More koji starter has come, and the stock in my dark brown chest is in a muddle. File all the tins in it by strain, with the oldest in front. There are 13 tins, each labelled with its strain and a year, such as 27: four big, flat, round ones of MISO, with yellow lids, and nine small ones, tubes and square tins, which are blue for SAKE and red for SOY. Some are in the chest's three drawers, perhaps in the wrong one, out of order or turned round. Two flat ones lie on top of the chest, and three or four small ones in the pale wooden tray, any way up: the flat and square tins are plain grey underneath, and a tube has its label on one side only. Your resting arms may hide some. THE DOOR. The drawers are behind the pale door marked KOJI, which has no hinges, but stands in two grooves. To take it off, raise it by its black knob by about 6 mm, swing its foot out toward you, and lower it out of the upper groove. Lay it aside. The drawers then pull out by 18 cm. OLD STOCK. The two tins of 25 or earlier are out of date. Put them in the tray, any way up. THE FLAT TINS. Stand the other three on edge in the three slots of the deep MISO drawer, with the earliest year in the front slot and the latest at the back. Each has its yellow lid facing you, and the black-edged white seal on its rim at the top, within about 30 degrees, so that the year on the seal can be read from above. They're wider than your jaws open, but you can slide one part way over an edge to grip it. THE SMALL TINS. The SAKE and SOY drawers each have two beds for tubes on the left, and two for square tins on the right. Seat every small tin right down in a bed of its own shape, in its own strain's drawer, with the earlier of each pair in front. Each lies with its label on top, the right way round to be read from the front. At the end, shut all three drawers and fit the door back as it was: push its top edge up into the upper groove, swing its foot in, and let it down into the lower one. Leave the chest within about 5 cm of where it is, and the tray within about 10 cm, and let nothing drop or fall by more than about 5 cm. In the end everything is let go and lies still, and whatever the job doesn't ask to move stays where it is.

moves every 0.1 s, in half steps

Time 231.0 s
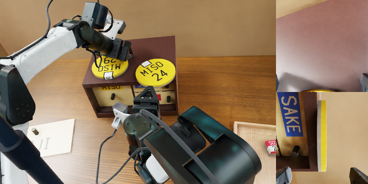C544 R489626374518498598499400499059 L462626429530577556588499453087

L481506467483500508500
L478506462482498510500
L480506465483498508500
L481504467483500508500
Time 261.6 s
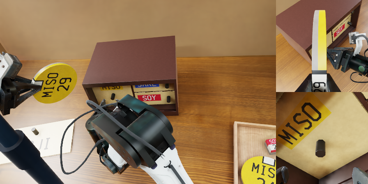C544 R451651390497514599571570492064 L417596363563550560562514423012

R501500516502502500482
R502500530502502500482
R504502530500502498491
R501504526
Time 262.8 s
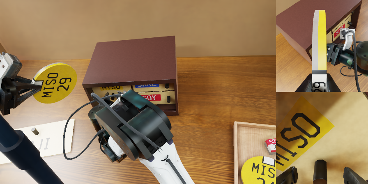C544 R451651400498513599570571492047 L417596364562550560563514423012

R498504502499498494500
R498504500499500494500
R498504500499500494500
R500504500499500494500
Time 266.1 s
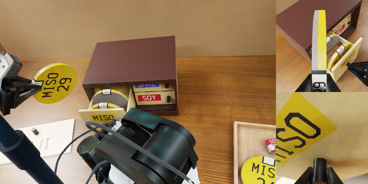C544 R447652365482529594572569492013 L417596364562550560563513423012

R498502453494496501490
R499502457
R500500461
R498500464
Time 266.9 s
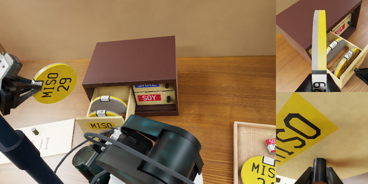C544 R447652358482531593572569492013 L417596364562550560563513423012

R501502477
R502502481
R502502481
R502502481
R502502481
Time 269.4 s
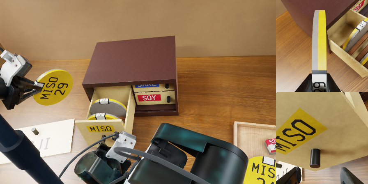C544 R451649348476539589574566491040 L407609377551565557564515425012

R512472479481478508500 L453506557507496525490
R501452487488472502500 L465498538508498519490
R498444488490464492500 L479484519509498512490
R491424496499456486500 L486474513510500508490
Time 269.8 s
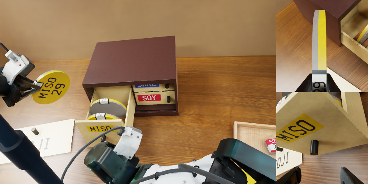C544 R456644343466549580577563494040 L404612381546569557564519426012

R475404507511452483500 L490474512509500506490
R466398515516450480500 L490474512509500504490
R469406517517448476500 L492476510509500504490
R472412520519448475500 L493480508507500503490
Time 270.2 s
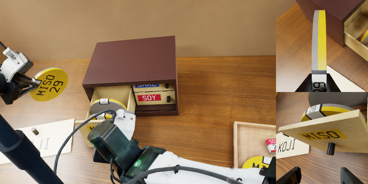C544 R454633344455553571583554513040 L403610382544568559564522426012

R472412522521446475500 L497490505
R474418524521446475500 L498494502
R475420526523446475500
R476428530521446475500
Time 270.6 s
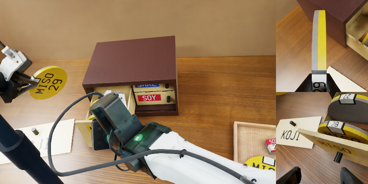C544 R453624346447557563584541535040 L402609383544567560563524426012

R476440532521444473500
R479450535521444473500
R477452538521444475500
R478458541523444475500
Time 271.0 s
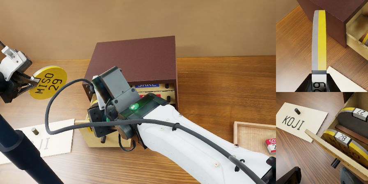C544 R453619350442563551578528556040 L402609383544567560563524426012

R481462545523444475500
R484468548523444475500
R485472552524446477500
R486478558524446477500
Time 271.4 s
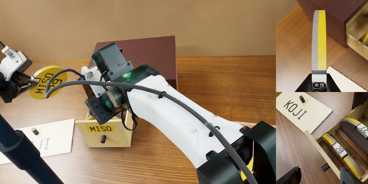C544 R452617355440570540567516573040 L402609383544567560563524426012

R488486560524446477500
R489492566524446477500
R490498570524444477500
R491504573524444479500
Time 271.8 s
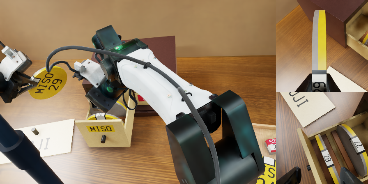C544 R451618363443578527546503589040 L402609383544567560563524426012

R492510577524446479500
R494518577524448479500
R495520573523454483500
R498522566519460486500
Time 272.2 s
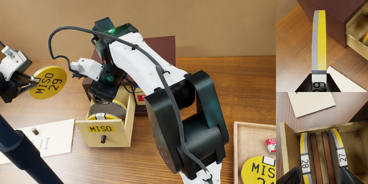C544 R451621372447583518524493597040 L402609383544567560563524426012

R500512549514472491500
R500516541511482496500
R502518536507488496500
R502522536503492497500
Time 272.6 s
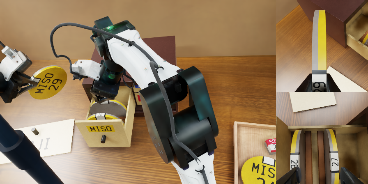C544 R450623374449584516514490599040 L402609383544567560563524426012

R504526536502492498500
R503524532502494498500
R503522532503494497500
R502520530
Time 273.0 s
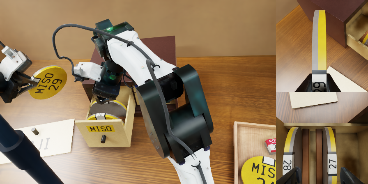C544 R450627376450585514511490599040 L402609383544567560563524426012

R502520530502496498500
R502516530
R504512528
R505508525
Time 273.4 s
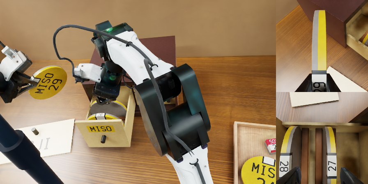C544 R450628376451586512510491599040 L402609383544567560563524426012

R505506525
R505506525
R505506525
R504508520
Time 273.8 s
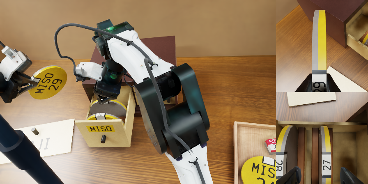C544 R450628378451586513510490599040 L402609383544567560563524426012

R501506512
R499502506
R499498504
hold
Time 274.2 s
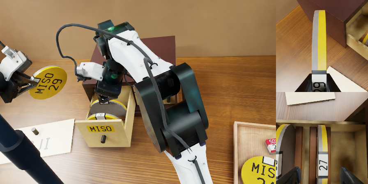C544 R451629379451586513509490599040 L402609383544567560563524426012

hold
hold
hold
R501516506498500498500
R504530507493500497500
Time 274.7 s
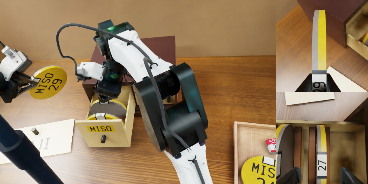C544 R451630380451586513509490599040 L402609383544567560563524426012

R504532507493502497500
R503530503493500497500
R500522500495500497500
R500522500495500497500
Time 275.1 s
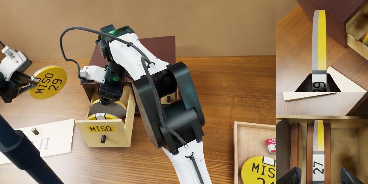C544 R451634381452587510510493599040 L402609383544567560563524426012

R500516498
R500514498496500499500
R500514498
R500520498495500497500
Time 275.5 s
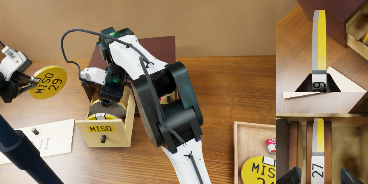C544 R451637381453588509510495599040 L402609383544567560563524426012

R500522498493500497500
R500518498
R500508498
R501500496
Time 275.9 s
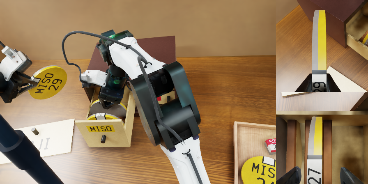C544 R451639381454588507510497599040 L402609383544567560563524426012

R501498496
R501500494
R501500494
R501500496
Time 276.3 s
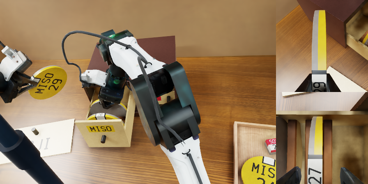C544 R451639381454588507510497600040 L402609383544567560563524426012

hold
hold
hold
R500498498500500500461
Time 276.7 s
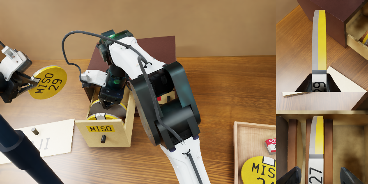C544 R451639381454588507510497600028 L402609383544567560563524426012

R500498498500500500461
R500498498500500500485
R500500500502500500490
R500500500502500500490
R500500500502500500490
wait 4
R500484498
R502468498
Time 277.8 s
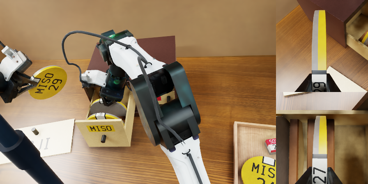C544 R451639381454589506510498600012 L402609383544567560563524426012

R502432498504500501490
R500398500509500504490
R500378498511500506490
R499374496511500506490
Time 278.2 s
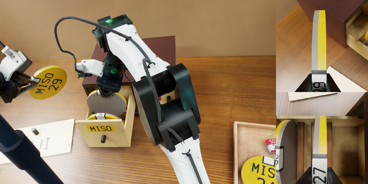C544 R452625379455589508510496599012 L402609383544567560563524426012

R490412480510500500490
R482460471505500495490
R481496459498500488490
R483494457498500490490
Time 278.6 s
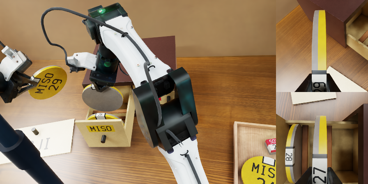C544 R450620377458590510508492599012 L402609383544567560563524426012

R491496465499502494490
R499492476
R499492484
R497494484
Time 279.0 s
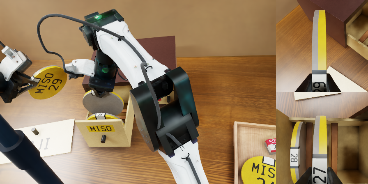C544 R450622375461591510509492599012 L402609383544567560563524426012

R494496483
R494494483
R492492481
R492484483
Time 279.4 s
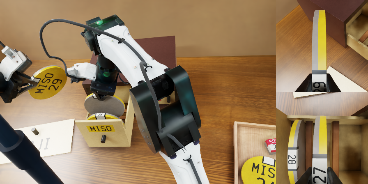C544 R451626375461592510509493599012 L402609383544567560563524426012

R492480483
R493476485
R493474485
R493474485
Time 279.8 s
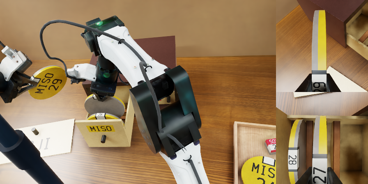C544 R450626374461592510509493599012 L402609383544567560563524426012

R493476485
R493480487
R496488491
R497498495
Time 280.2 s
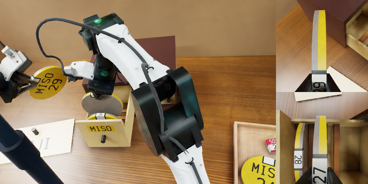C544 R450623373460591512509491599012 L402609383544567560563524426012

R497502497
R497502497
R498504498
R498502498
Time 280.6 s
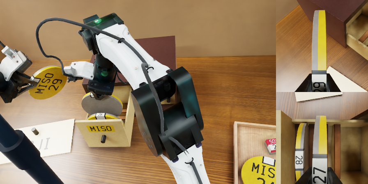C544 R450623373459591512510492599012 L402609383544567560563524426012

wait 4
R500502498
R499502496
R499502496
hold
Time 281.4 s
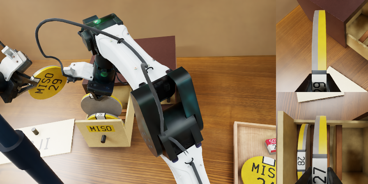C544 R449623372459591511509492599012 L402609383544567560563524426012

hold
hold
hold
hold
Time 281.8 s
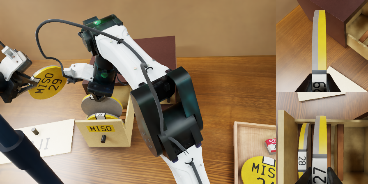C544 R449624372460591510509493599012 L402609383544567560563524426012

R500496502
R500496502
R500494502
R500496502
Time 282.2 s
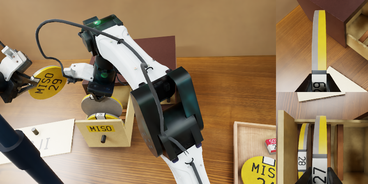C544 R449624372460591510509493599012 L402609383544567560563524426012

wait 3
R500512502496500499490
R499524504493500497490
R497536507491500496490
R497548507489500494490
R498560509486500493490
R496572509484500491490
R497576507486500493490
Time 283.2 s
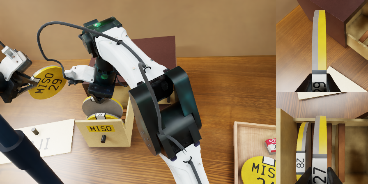C544 R449627372460591508509495599012 L402609383544567560563524426012

R497572505489500496490
R500566502491500496490
R502556500493500495490
R502542500495500497490
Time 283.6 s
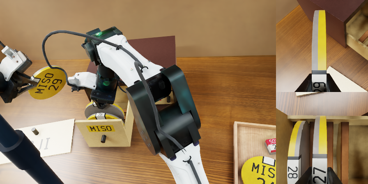C544 R449634373461592507509496600012 L402609383544567560563524426012

R502536500
R500530498
R500528498
R500524498
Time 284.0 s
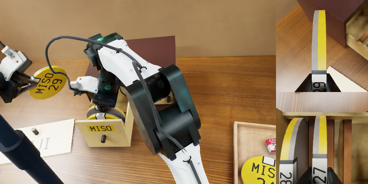C544 R449638373462592507509496600012 L402609383544567560563524426012

R500518498
R500512498
R500508498
R500508498
R500508498
R500508498
R500508498
R500508498
R500508498
R500508498
R500506500
R500506500
R500506500
R500506500
R500506500
R500506500
R500506500
R500506500
R500504498
R500506498
R500506498498500500515
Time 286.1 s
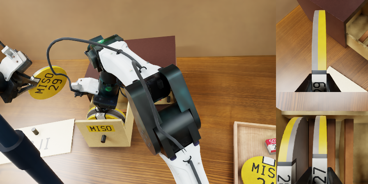C544 R449639373461592506509497600013 L402609383544567560563524426012

R500504500498500500516
R500504500500500498512
R505504503
R505504505
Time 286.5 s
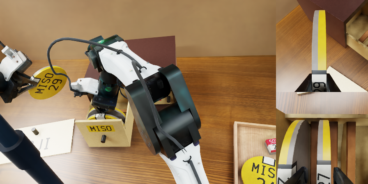C544 R448639372460591505509499600026 L402609383544567560563524426012

R505504505
R507492503503502497500 L522480499496508501490
R505474503508500500500 L544460497494514501490
R504462501511500502500 L560440502496520501490
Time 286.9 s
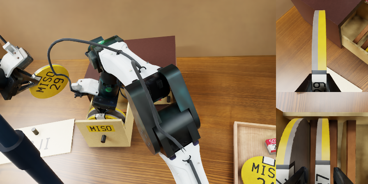C544 R448639372461592505509499600026 L406605382547569555560521423012

R504460501511500502500 L549450502498516500490
R506440499515500505500 L554460503496518501490
R505420497520500508500 L565466498492520500490
R507402494523500511500 L579462497492526500490
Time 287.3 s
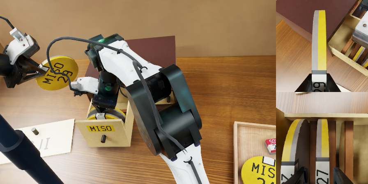C544 R449636373460591507509496599026 L416598382553571547550519415012

R507410494522500510500 L561468499494518499490
R526420488521506510500 L563478499494520501490
R545430482519512510500 L573484497492522500490
R560428475519516510500 L587486496490528500490
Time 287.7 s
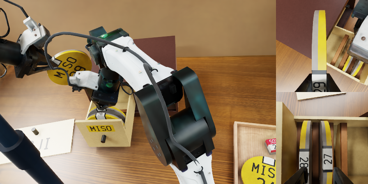C544 R452628370456589515511489599026 L427594382558573537538516409012

R550434485516516509500 L565492496492518500490
R556442484515518511500 L565502496492518500490
R565456480515520511500 L572510493490522500490
R580458473513524512500 L589516493488528501490
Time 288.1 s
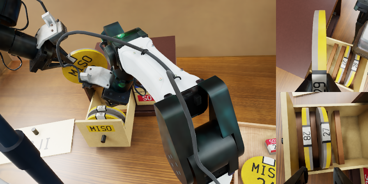C544 R461623367455586524520484597026 L438594382562574526526512404012

R559454479512518510500 L566516494490520500490
R555456478513518512500 L564522493492520500490
R561466477513520514500 L567526490493524497490
R573470470513524514500 L581536489491528498490
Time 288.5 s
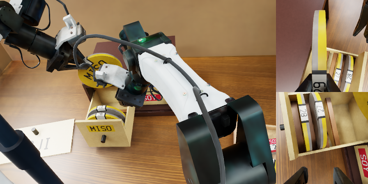C544 R472621364455583533531480593026 L448599381563577515515507401012

R556466476513518512500 L568530494493524497490
R554470474513518514500 L566534494493522495490
R560480475513518514500 L568536494495524495490
R573484468513522514500 L576548490493528495490
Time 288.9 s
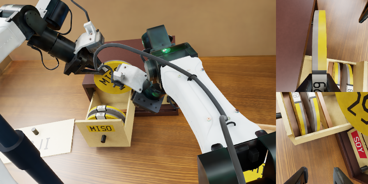C544 R482619361455579542542477588026 L458606381563577505504502400012

R552478475513516512500 L561542489493522495490
R554484474513516514500 L529534492497518505490
R562494473513518514500 L502528491501514514490
R573500466513520514500 L490534492503514522490
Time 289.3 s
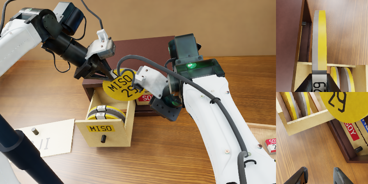C544 R492620357456575549552476582026 L462612381561579498497500400012

R544490476514512509500 L463528500509510531490
R516484486511502506500 L439520503513506540490
R498484492509496504500 L446510507513504534490
R499486494507496503500 L448514513515504532490
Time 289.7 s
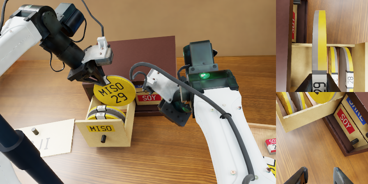C544 R497620355457572554557476578026 L454615380546589498493502400012

R501488496506498501500 L447518511513502530490
R501488496508498500500 L444520508510500529490
R501488496506498501500 L452516506507500523490
R500492498 L465522499504500518490
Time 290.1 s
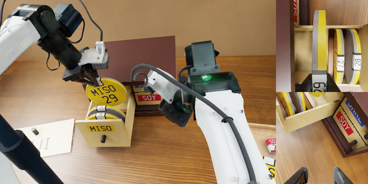C544 R497619354456570555557474578026 L448617382535594503492506400012

L478526494502500512490
L486528491500500508490
L487520488
L489514488
